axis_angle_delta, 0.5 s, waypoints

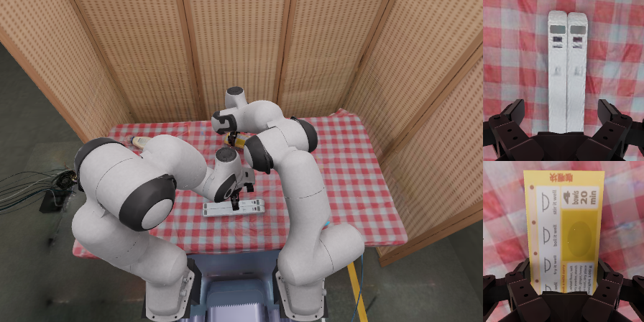R 663 4 29, 0 2 -100, -94 35 0, 69. L 295 -2 88, -1 -7 -100, -100 -8 1, 85. Camera -191 -29 1116, 55 0 -84, 0 -100 0

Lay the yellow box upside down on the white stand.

right position: -3.5 -2.4 8.4; rotation: 0.96 -0.13 0.23 16.4; gripper: 3.0
left position: 1.5 -0.4 2.8; rotation: -0.99 -0.10 -0.05 15.6; gripper: 8.5
